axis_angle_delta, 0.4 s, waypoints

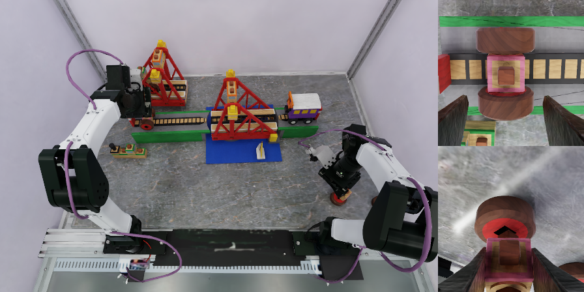R 162 -375 53, -2 0 -100, 66 -75 -2, 31. L 424 311 149, 62 1 -79, 2 -100 1, 55. Camera -110 4 850, 49 3 -87, 1 -100 -3

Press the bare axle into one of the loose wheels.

right position: -0.2 0.2 0.1; rotation: 0.08 0.32 0.94 0.2; gripper: 1.7
left position: 0.0 0.0 0.0; rotation: 0.14 -0.95 0.26 0.1; gripper: 5.5
